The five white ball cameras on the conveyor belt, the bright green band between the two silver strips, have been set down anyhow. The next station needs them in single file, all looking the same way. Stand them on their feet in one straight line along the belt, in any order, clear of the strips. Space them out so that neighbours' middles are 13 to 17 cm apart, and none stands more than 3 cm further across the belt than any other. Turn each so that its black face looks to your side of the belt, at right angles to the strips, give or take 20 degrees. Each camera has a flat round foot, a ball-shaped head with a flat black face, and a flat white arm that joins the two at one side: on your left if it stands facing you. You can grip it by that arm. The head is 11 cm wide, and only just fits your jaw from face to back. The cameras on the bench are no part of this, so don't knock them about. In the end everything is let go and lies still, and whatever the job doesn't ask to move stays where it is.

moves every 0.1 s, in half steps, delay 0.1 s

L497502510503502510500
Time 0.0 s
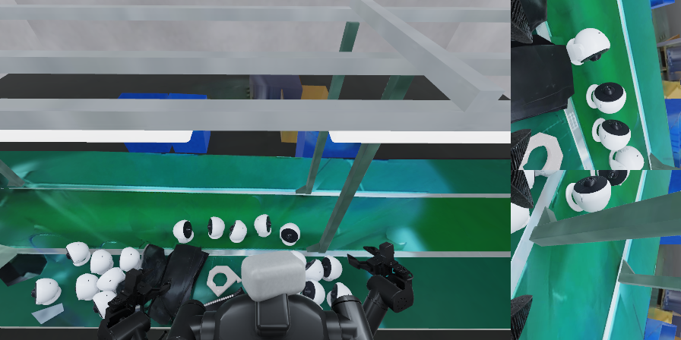C547 R622775380467558575592502539093e588767278 L402773352530557576593502462093e436755241

L495504519504506518500
L495510539507514533500
L489514557510520549500e461474485
L495518569509526557500e440466486
L496524568504528564500
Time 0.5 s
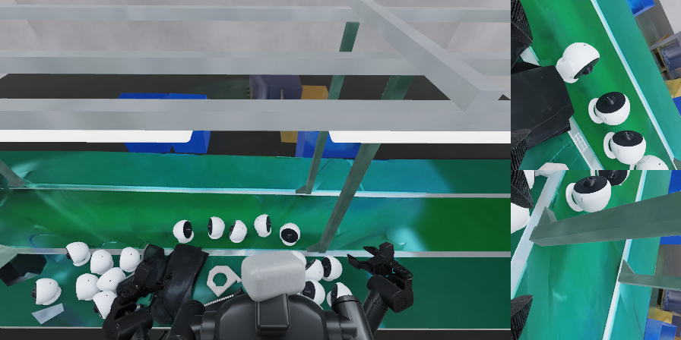C547 R622775380467558575592502539093e588767278 L398775363518560578580537453093e430753241

L502524570502532562500
L505524569499536563500
L503524568495538562500
L506526568492538562500
L504524566489540560500
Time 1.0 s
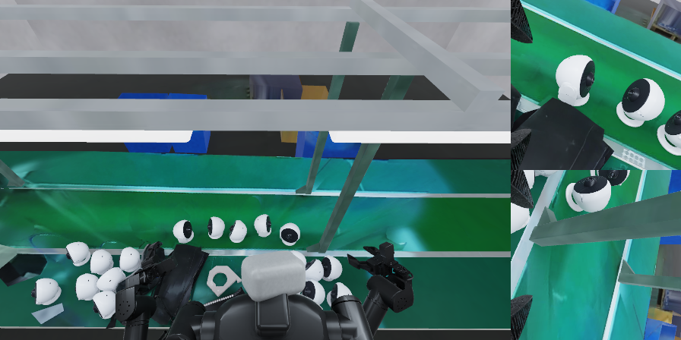C547 R622775380467558575592502539093e588767278 L397780381503567574530570435093e411744249

L510524566486542557500
L504522566485544559500
L507522563482546557500
L502522562480546555500
L502522560478546554500
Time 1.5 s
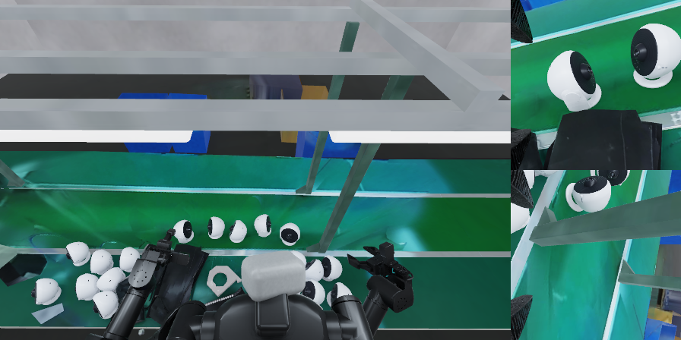C547 R622775380467558575592502539093e588767278 L398785397494577564467559426093e392730269

L501522554478544548500
L499518550477542546500
L496518545475540542500
L500516543475538536500
L508512549474538530500
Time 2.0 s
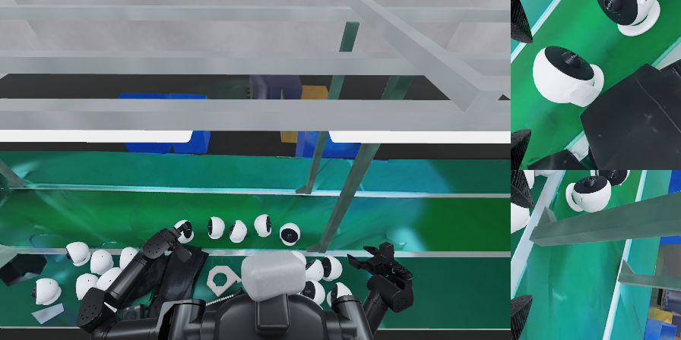C547 R622775380467558575592502539093e588767278 L399791408483585550424521439093e388720296

L510512549472540529500
L510510546470540525500
L511512541467540523500
L509510537467538520500
L513508533468536516500
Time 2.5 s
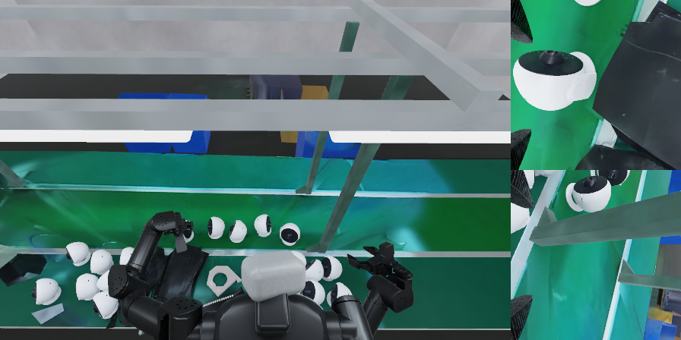C547 R622775380467558575592502539093e588767278 L400797417478593531405487471093e400724320

L509502525477524510500
L508498516488514506500
L501500506495506504500
hold
hold
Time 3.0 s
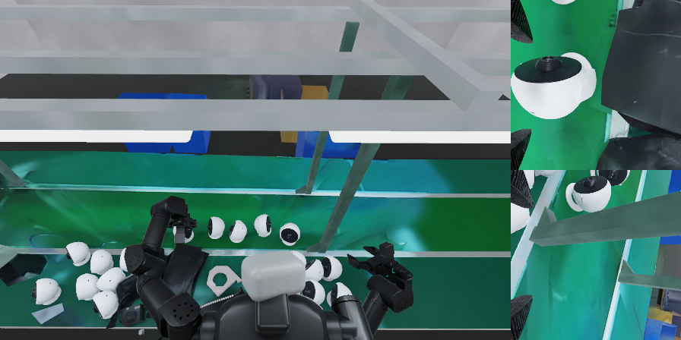C547 R622775380467558575592502539093e588767278 L402797420476594523403479485093e409718334

hold
hold
L496510502
L492518504
L484538511
L479552517
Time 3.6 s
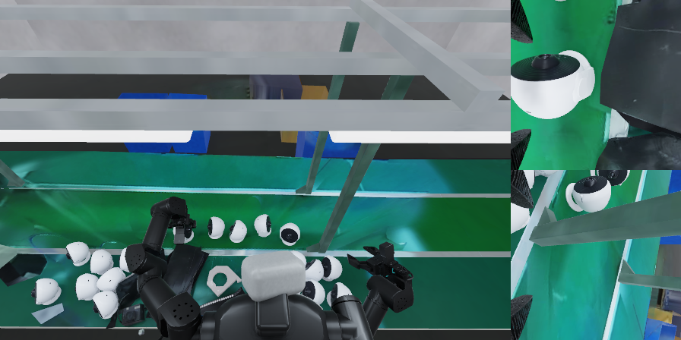C547 R622775380467558575592502539093e588767278 L400801421476594523403479485093e411719336

L480560512
L483558512
L488542509e530496523
L494526505
L495510504
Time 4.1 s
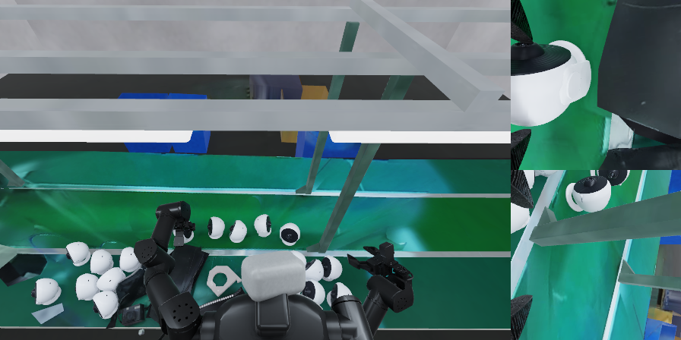C547 R622775380467558575592502539093e588767278 L396813424476594523403479485093e416719340

L497504500
hold
hold
L500500503500500500475
L500500503500500500475
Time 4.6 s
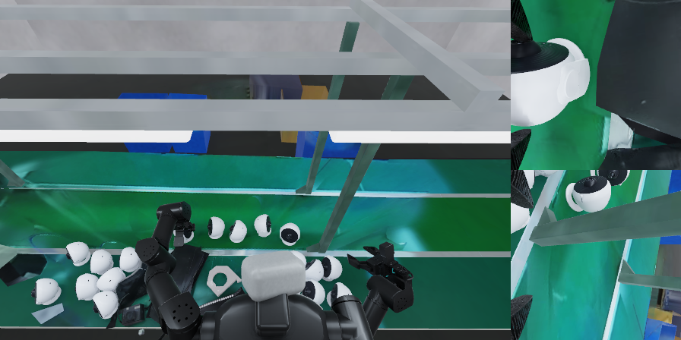C547 R622775380467558575592502539092e588767278 L396814424476594522403479485089e417719340

L500498503500500500479
L500498500500500500481
L500488500500500500481
L499480502500500500481
L498462503
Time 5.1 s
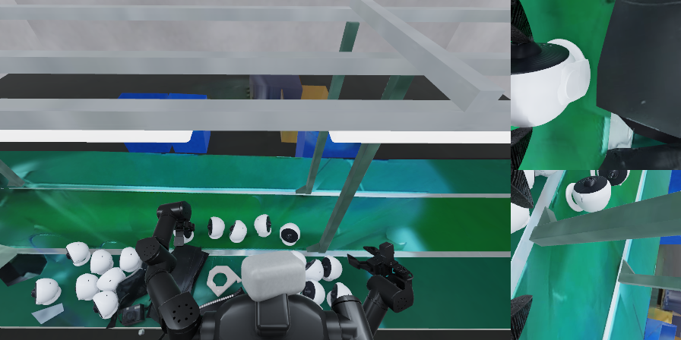C547 R622775380467558575592502539092e588767278 L396813423476595522403479486088e416718341

L499450504
L499464507
L499484507
L499496502
hold
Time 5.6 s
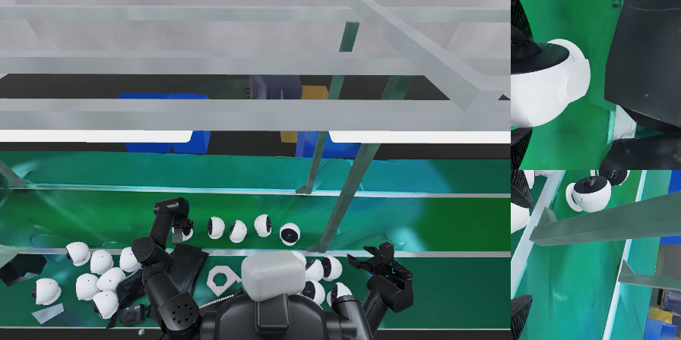C547 R622775380467558575592502539092e588767278 L396807424476595522403479486088e414716340

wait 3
L500498503500506500490
L502498504500514500490
L502498504500530500490
L502498504500542500490
L501496506500550503490
L502496507500556503490
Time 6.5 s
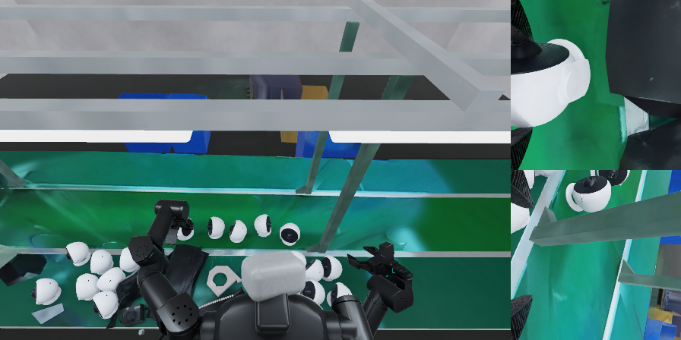C547 R622775380467558575592502539092e588767278 L398806426485595528403480514088e410713337

L502498507500562503490
L502500504499562504490
L503502502498564503490
L505502504499566502490
L500504503500564503490
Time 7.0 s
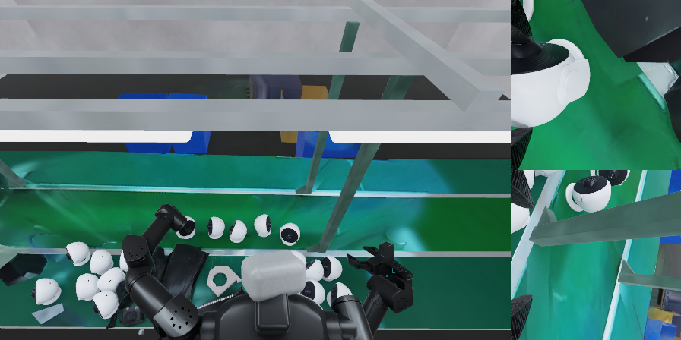C547 R622775380467558575592502539092e588767278 L400805428503594533427479565088e404710333

L499506502499560502490
L499510502499556502490
L496512505500552503490
L499530502499534502490
L495544496497516500490
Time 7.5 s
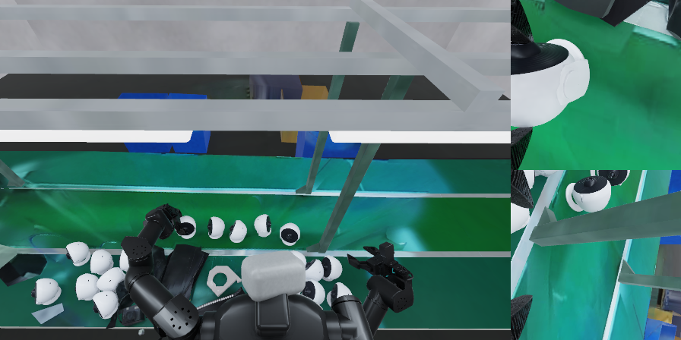C547 R622775380467558575592502539092e588767278 L401807430517594529465478591088e405712333

L498540493497508500490
L498530496
L498516499
L501508498
hold
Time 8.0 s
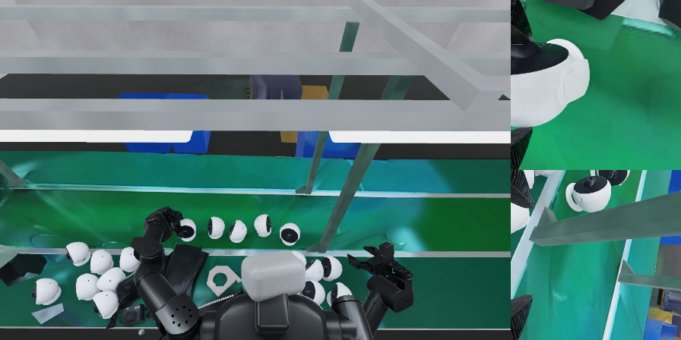C547 R622775380467558575592502539092e588767278 L400813429518595528468479592088e410716336

hold
hold
hold
L501502498500500500514
L501500498500500500506
L500500500500500500505
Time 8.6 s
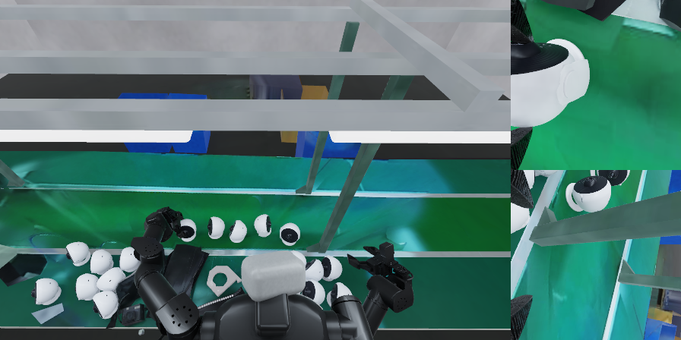C547 R622775380467558575592502539092e588767278 L401813429518594527469479593090e410716336

hold
L495488496
L496478492
L487444485
L481418475
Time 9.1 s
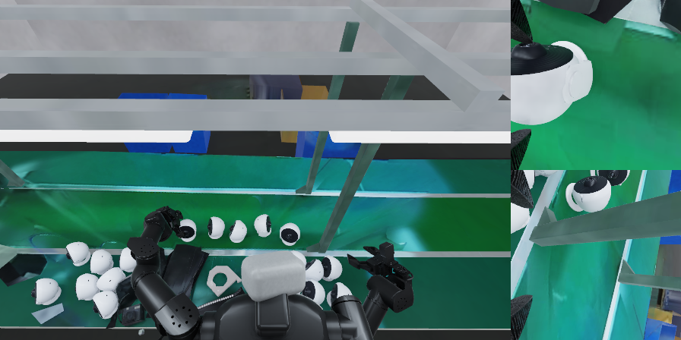C547 R622775380467558575592502539092e588767278 L400808428518595527468480593092e405712333

L497414478503486500500
L516428482506472499500
L552460492508462496500
L567480501511452493500
L580498498506448489500
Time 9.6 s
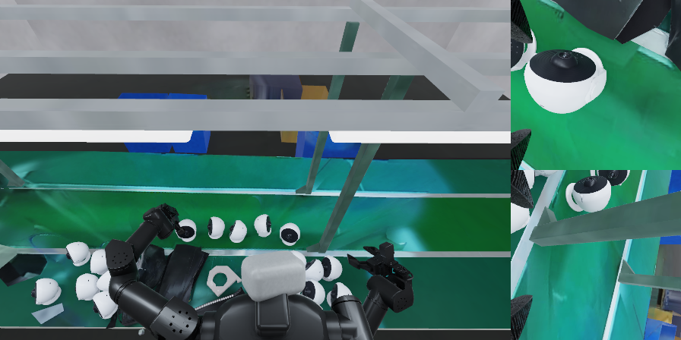C547 R622775380467558575592502539092e588767278 L406794425510592537442475578092e396704324

L577500499503448487500
L577502502502450484500
L572502502502452484500
L566504500499454484500
L562506502499454484500
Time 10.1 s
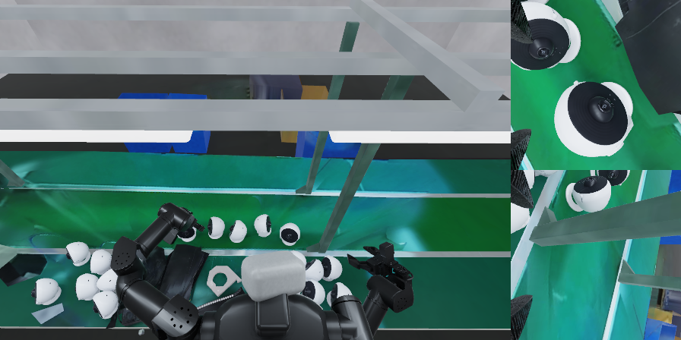C547 R622775380467558575592502539092e588767278 L423794426503591542410484541092e399709328

L562506502499454484500e527552514
L561510499498454483500e528556509
L567512499495452481500
L566514500493448482500
L566514500492452484500
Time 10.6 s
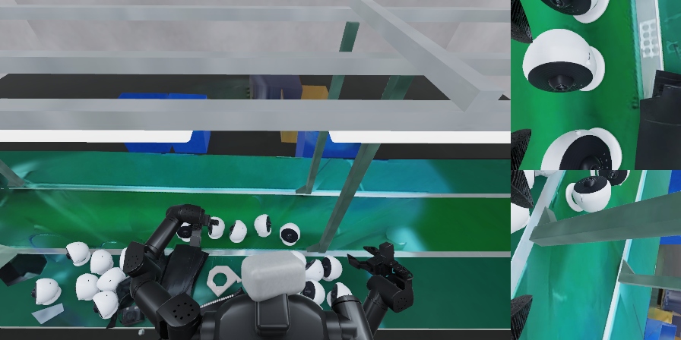C547 R622775380467558575592502539092e588767278 L439795427497591541400498497092e407720331

L564516496489456484500
L545512497490468490500
L531510496494480495500
L511506499497490498500
L507506498
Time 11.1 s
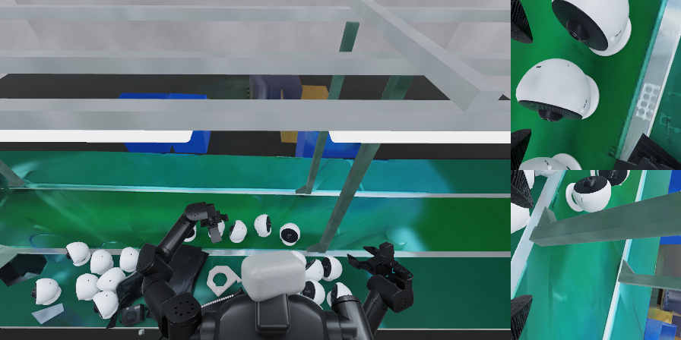C547 R622775380467558575592502539092e588767278 L448797427495594534404505472092e413727334

L501504498
L502502497
L502502497
L502502497
L502502497
L502502497
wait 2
L499512502
L495520506
L492544514
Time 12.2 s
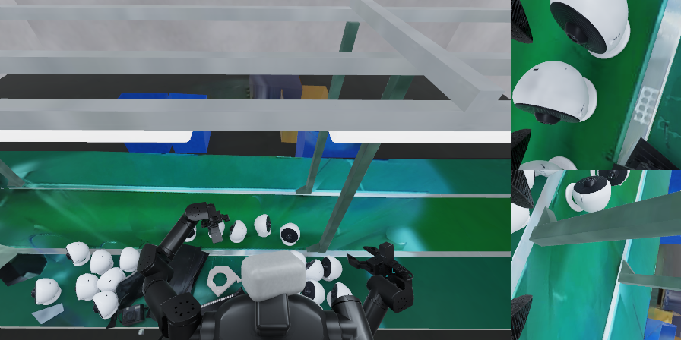C547 R622775380467558575592502539092e588767278 L448799427495594534404506472092e415727334

L488560521500502500500
L491564521
L493558522
L498542516
L497526510
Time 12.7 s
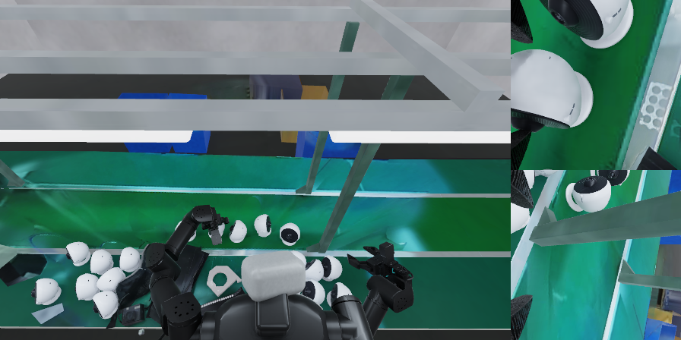C547 R622775380467558575592502539092e588767278 L447813432496594534404506473092e420729337

L497510508
L499502504
L499498504
L499498504
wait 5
L500498500500500500476
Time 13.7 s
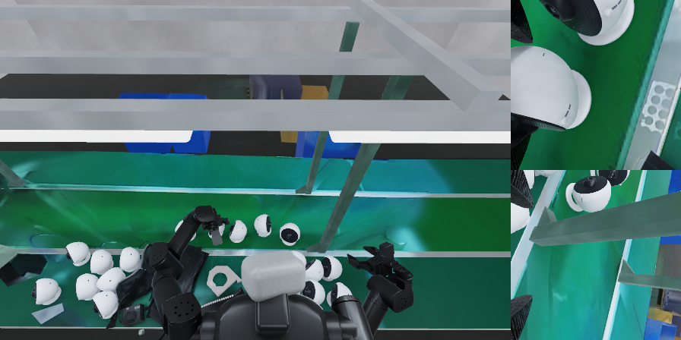C547 R622775380467558575592502539092e588767278 L447815433496594534404505473092e422729338

L500498500500500500476
L500500500500500500479
L500500500500500500479
L500490500500500500479
L500480500
L500462500
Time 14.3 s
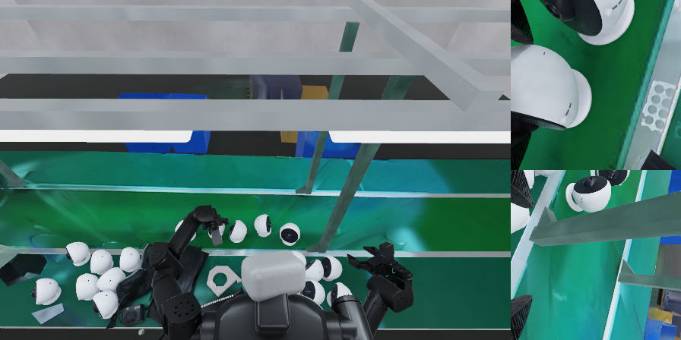C547 R622775380467558575592502539092e588767278 L447814432495594534404505473090e421728338

L498448503
L499462504
L499484504
hold
hold
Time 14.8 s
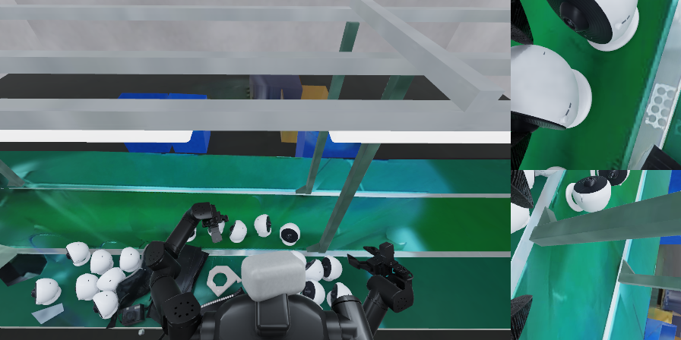C547 R622775380467558575592502539092e588767278 L447807433495594534404505473090e420728338

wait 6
L498498499500492500490
L496498499500484500490
L494500498500466500490
L492502494500450500490
L499502492500442497490
L499502492500440497490
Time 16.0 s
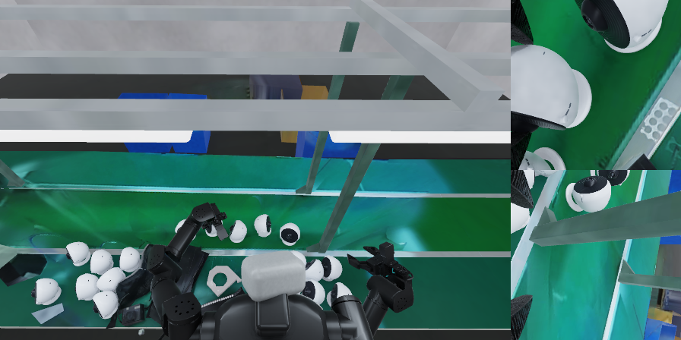C547 R622775380467558575592502539092e588767278 L443806432483594530419504441090e422732336

L498502493500438497490
L498504493501436498490
L495504494501434498490
L495506491501434498490
L493510492500436500490
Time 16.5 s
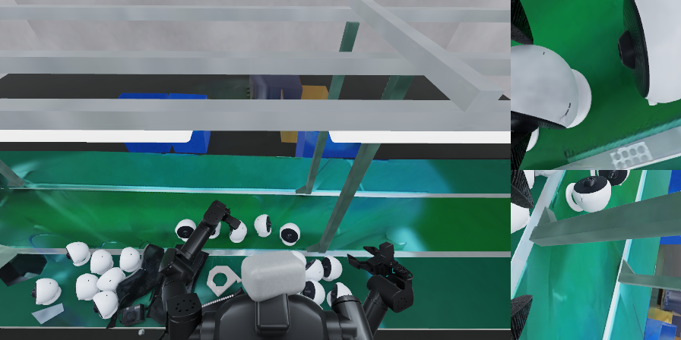C547 R622775380467558575592502539092e588767278 L439806430469594516468505406090e433738338

L495512494498438499490
L498524499500458500490
L500536500500478500490
L498534499500490500490
L500522500
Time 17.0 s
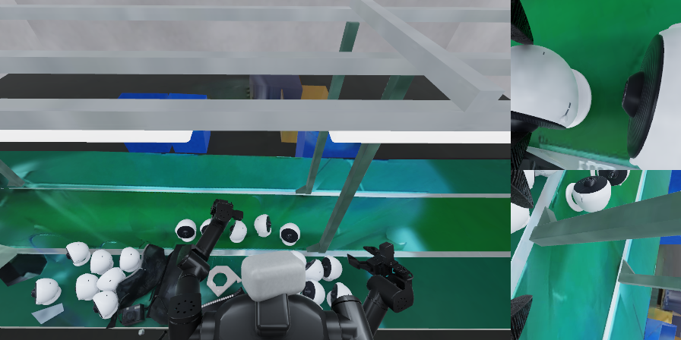C547 R622775380467558575592502539092e588767278 L438813429466594505500505400090e445737342

L502510504
L503504502
hold
hold
hold
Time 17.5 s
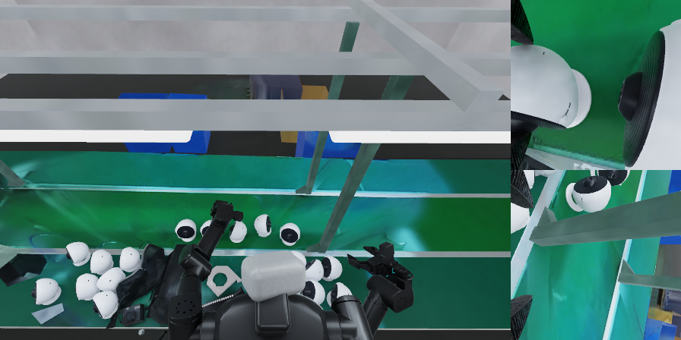C547 R622775380467558575592502539092e588767278 L438815429466594505500505400090e447737343

hold
hold
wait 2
L499498502499500502514
hold
hold
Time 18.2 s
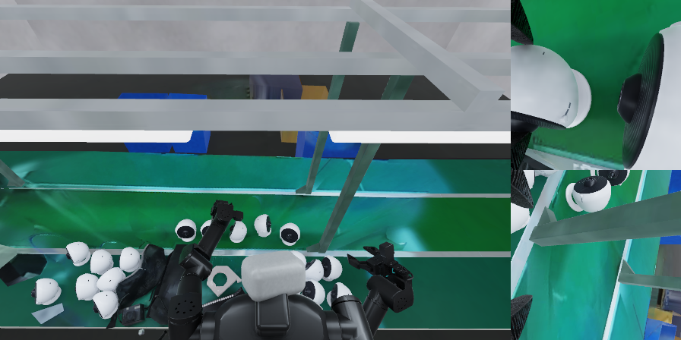C547 R622775380467558575592502539092e588767278 L438814430466594504501505400091e448736343

hold
L505490496
L511476496
L522442494
L529418492500502500500e464490500
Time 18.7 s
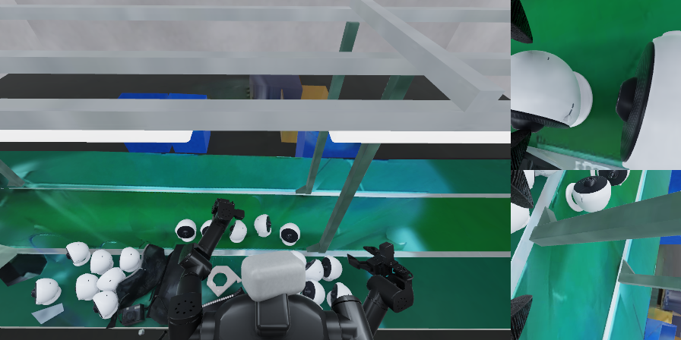C547 R622775380467558575592502539092e588767278 L441808429466594504500504400092e445736343

L544422496496524495500e450484499
L546434496491546493500
L543462490487556490500
L539484492487560487500
L536496493490562487500
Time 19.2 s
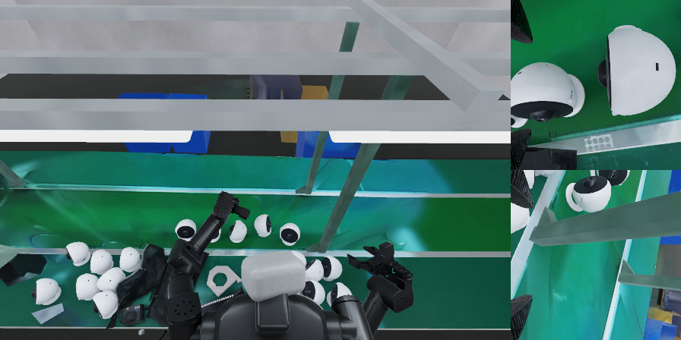C547 R622775380467558575592502539092e588767278 L454795427476597507462497408092e436732343

L535494494491562488500
L535496494493562489500e472470506
L532498494496560489500e480464512
L528500494496560492500
L529502492496560492500
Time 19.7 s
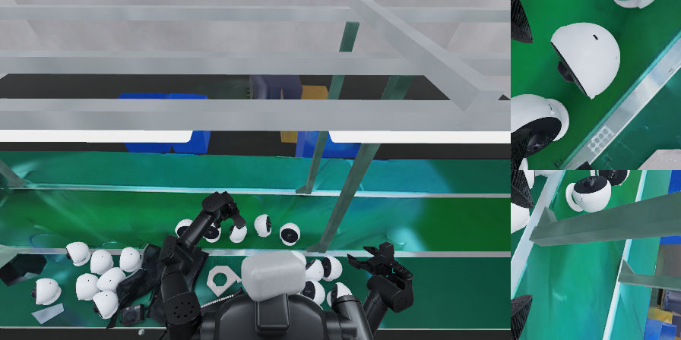C547 R622775380467558575592502539092e588767278 L465795425492599511417500444092e431726344

L533502493499560492500
L536502493502560491500
L536504493505560494500
L535504494505560494500
L531504493505550494500
